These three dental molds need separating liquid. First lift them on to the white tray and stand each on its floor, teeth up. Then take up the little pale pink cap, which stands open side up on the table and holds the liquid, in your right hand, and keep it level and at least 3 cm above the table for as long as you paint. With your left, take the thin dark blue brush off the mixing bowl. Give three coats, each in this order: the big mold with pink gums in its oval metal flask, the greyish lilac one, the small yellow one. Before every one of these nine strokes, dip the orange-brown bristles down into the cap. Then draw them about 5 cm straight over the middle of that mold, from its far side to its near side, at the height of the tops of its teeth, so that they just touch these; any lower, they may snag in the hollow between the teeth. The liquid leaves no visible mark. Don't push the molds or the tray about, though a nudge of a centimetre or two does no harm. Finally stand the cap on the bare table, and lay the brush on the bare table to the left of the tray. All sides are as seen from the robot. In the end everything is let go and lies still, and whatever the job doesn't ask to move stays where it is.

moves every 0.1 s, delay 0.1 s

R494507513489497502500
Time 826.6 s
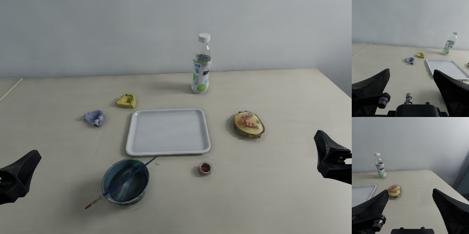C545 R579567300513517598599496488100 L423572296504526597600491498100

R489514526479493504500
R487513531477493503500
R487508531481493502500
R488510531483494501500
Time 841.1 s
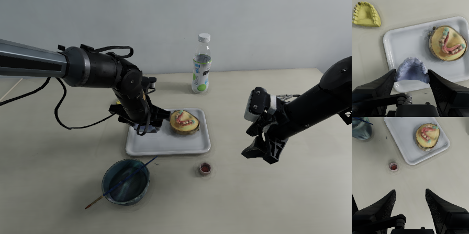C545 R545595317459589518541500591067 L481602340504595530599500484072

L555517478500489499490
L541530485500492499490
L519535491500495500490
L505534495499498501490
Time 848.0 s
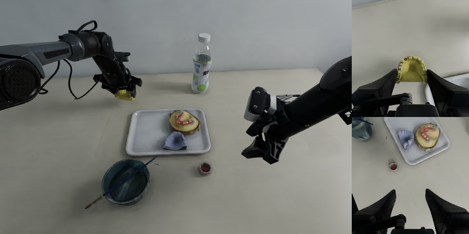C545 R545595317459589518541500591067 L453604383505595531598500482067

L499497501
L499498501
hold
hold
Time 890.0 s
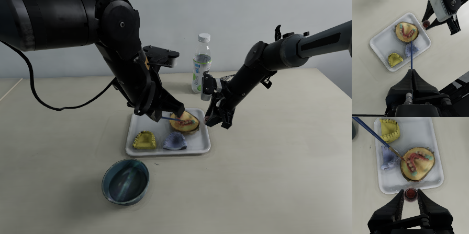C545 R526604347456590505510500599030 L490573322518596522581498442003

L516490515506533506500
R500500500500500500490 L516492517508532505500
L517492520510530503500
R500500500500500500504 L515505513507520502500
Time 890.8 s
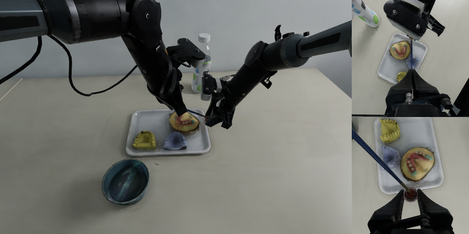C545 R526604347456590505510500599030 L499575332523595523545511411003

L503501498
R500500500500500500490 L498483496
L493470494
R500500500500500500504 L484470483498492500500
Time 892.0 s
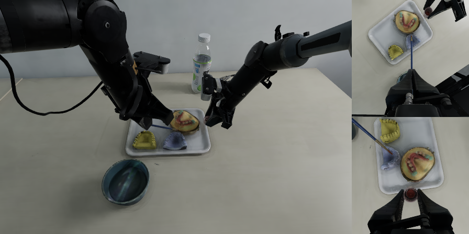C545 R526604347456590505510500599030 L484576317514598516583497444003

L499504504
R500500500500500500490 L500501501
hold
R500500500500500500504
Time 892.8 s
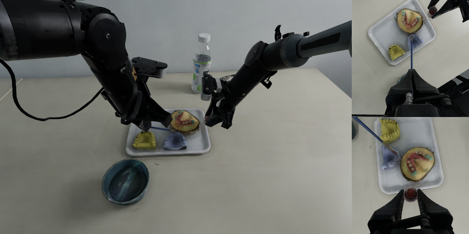C545 R526604347456590505510500599030 L483579318515598516584496446003

L500498488
R500500500500500500490 L500498481502501501500
L500498477
R500500500500500500504 L500497476
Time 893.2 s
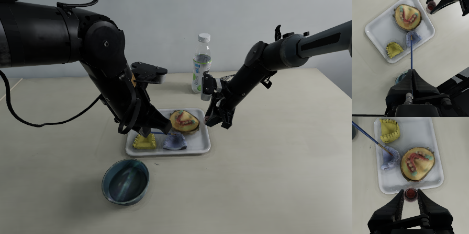C545 R526604347456590505510500599030 L483579313514598516584497446003

L500497477
R500500500500500500490 L500497477
L498497482
R500500500500500500504 L497496486501501501500
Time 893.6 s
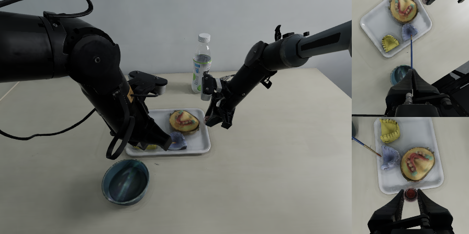C545 R526604347456590505510500599030 L483580306514598516584497446003

L498485492
R500500500500500500490 L500475496502501500500
L509472514504509500500
R500500500500500500504 L518472531506518500500
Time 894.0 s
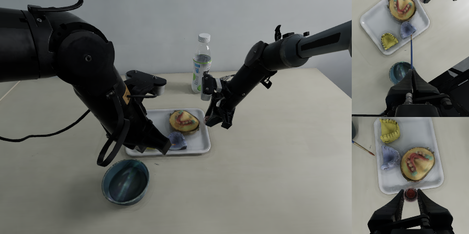C545 R526604347456590505510500599030 L484575304514598517583497444003

L525480548508529502500
R500500500500500500490 L526489556509534504500
L527495555511533503500
R500500500500500500504 L526496552512531501500
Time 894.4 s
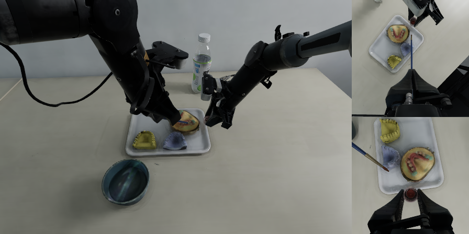C545 R526604347456590505510500599030 L493571322520596521560505420003

L521507533508521501500
R500500500500500500490 L517517516504511500500
L513521506501504500500
R500500500500500500504 L510520503
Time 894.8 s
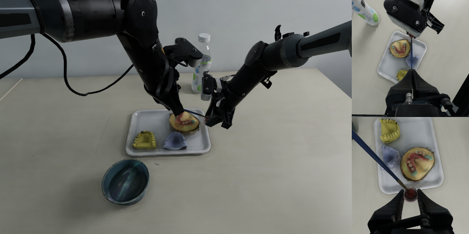C545 R526604347456590505510500599030 L498576331523595522545510411003

L506510500
R500500500500500500490 L504501498
L498484496
R500500500500500500504 L492470494501501500500
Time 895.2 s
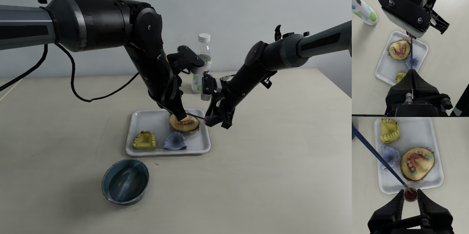C545 R526604347456590505510500599030 L498578332523595522545510411003

L474470488499495501500
R500500500500500500490 L458473484498489502500
L443484481495482502500
R500500500500500500504 L435494479493478503500
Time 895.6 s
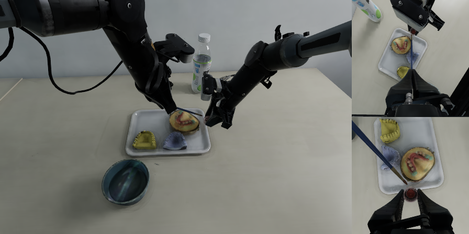C545 R526604347456590505510500599030 L491571328522595522551509414003

L433501480494476502500
R500500500500500500490 L435505482495475501500
L442513485496477502500
R500500500500500500504 L451519488496480502500
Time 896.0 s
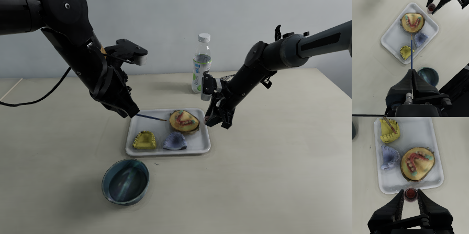C545 R526604347456590505510500599030 L470572321514597519572503430003

L470521497497488501500
R500500500500500500490 L485521504498494500500
L495511506
R500500500500500500504 L499506504
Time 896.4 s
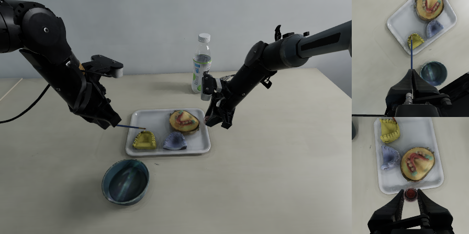C545 R526604347456590505510500599030 L460578320510598517581502442003

L501502501
R500500500500500500490
hold
R500500500500500500504
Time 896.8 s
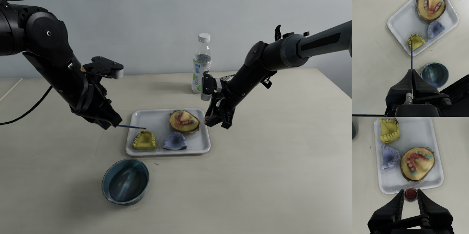C545 R526604347456590505510500599030 L459579321510598517581502442003

L501505498
R500500500500500500490 L502510498
L501506495
R500500500500500500504 L500500493
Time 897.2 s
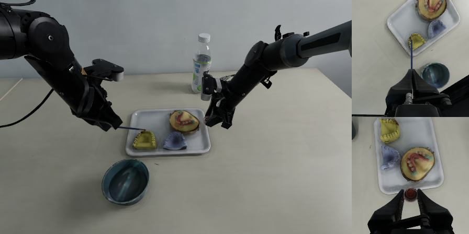C545 R526604347456590505510500599030 L459581320510598517581502442003

L500497489501501501500
R500500500500500500490 L500497485
L500498479
R500500500500500500504 L499498475
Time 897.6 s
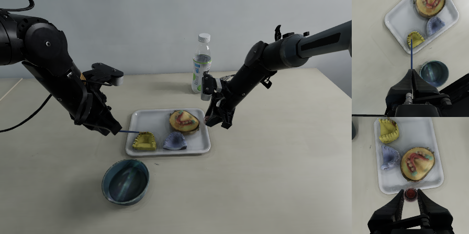C545 R526604347456590505510500599030 L459581317510598517581502441003

L499497472
R500500500500500500490 L499497472
L498497477
R500500500500500500504 L497497482500500502500
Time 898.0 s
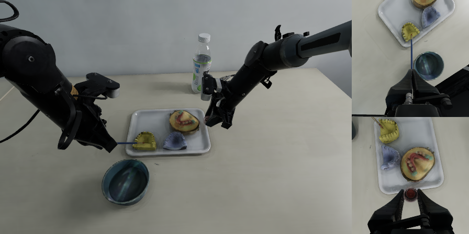C545 R526604347456590505510500599030 L459581308510598516581502441003

L498486491501500501500
R500500500500500500490 L500475496
L517468507503506499500
R500500500500500500504 L534465517504513498500
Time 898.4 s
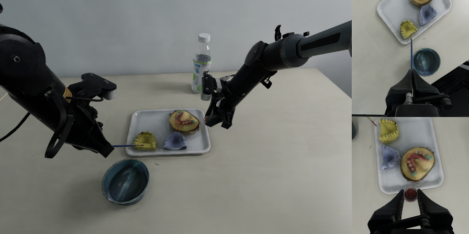C545 R526604347456590505510500599030 L460578305510598516581502441003

L550473529504519499500
R500500500500500500490 L557483535503523501500
L561492538503524501500
R500500500500500500504 L562496538504525501500
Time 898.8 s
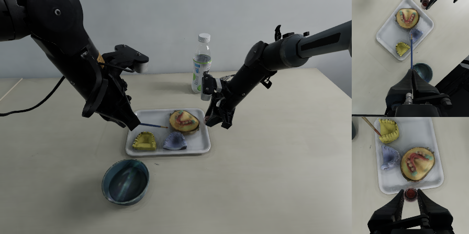C545 R526604347456590505510500599030 L478570318515597519565504424003

L559497537506522499500
R500500500500500500490 L555496535509520498500
L537507522506512499500
L522517511503506500500
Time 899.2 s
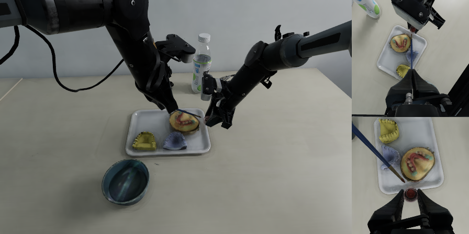C545 R526604347456590505510500599030 L494571329520596520548508413003

L512519505
R500500500500500500504 L509516504
R500500500500500500490 L505507502
R500500500500500500493 L502499500
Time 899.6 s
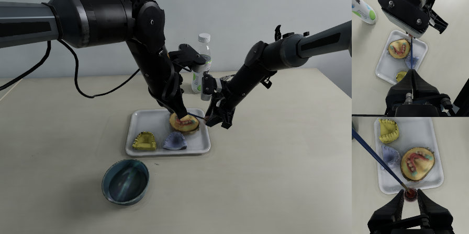C545 R526604347456590505510500599030 L499578331521596521545509411003

R500500500500500500493 L496483497
R500500500500500500493 L491471495
L484472497499492499500
L478476500499483498500
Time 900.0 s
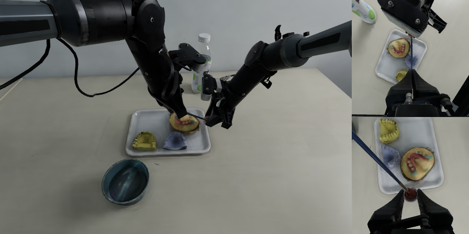C545 R526604347456590505510500599030 L497574330520596520546509412003

L478490508497474497500
L480502511496469496500
L479511511495469496500
L478514511494469497500
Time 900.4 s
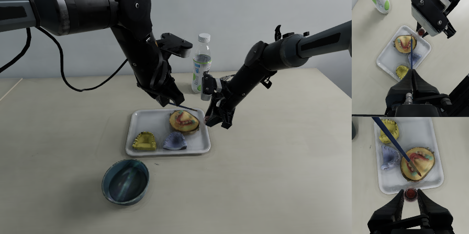C545 R526604347456590505510500599030 L492573332519596522568503426003

L484514511496480497500
L491514510498490498500
L496510507500497499500
L499505503
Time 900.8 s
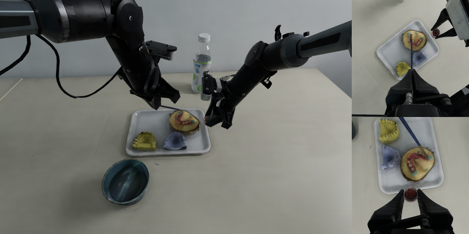C545 R526604347456590505510500599030 L488578336516596521582499443003

hold
hold
hold
hold
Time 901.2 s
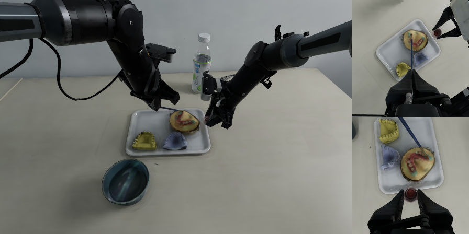C545 R526604347456590505510500599030 L488579336516596521582499443003

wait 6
L500503500
L501507500
L501503497501501500500
L502498494
L501497486502501500500
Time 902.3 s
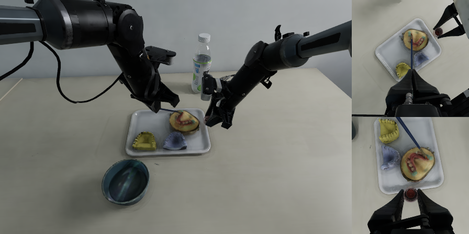C545 R526604347456590505510500599030 L487581336516596521582499443003

L500497480
L501499475
L502499474
L502499474
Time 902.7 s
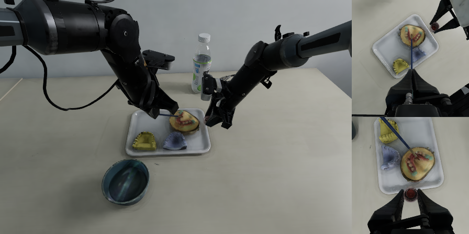C545 R526604347456590505510500599030 L487580329517596522582498443003

L502499475
L501499482
L501498488
L500486493
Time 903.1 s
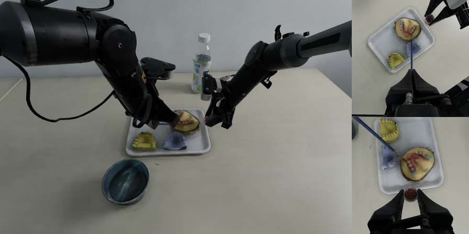C545 R526604347456590505510500599030 L487581321517596522582498443003

L500475494501501501500
L508474506502515504500
L518477517503529506500
L523484525506540507500
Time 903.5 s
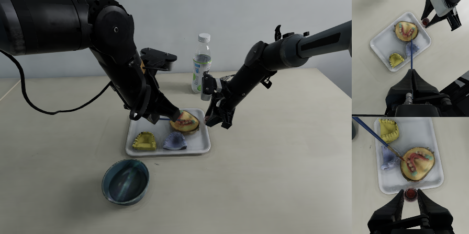C545 R526604347456590505510500599030 L489574322518596523578500437003

L523491527507543508500
L519507519505529506500
L516519510503515503500
L512524504500505501500
